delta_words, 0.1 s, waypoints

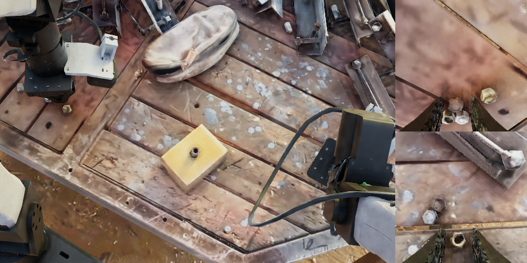R 284 682 258, 33 78 53, 86 -1 -52, 29. L -177 681 368, 0 100 -1, 10 -1 -99, 28. Camera 696, 6 91 40, 100 -7 0

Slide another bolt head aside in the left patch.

R left 1 up 6 away 2 tipaway 0 open 1 L right 0 open 1
